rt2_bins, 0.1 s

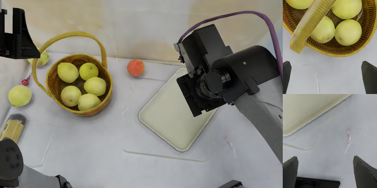R 240 -164 214, 39 -9 -92, 35 -91 24, 57. L 327 298 326, 59 -27 -76, -28 -95 13, 72. Camera 5 1 700, 48 2 -88, 2 -100 -1

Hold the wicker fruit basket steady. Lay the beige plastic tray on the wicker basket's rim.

0 124 142 116 118 130 137 157 136 128 129 126 119 116 76
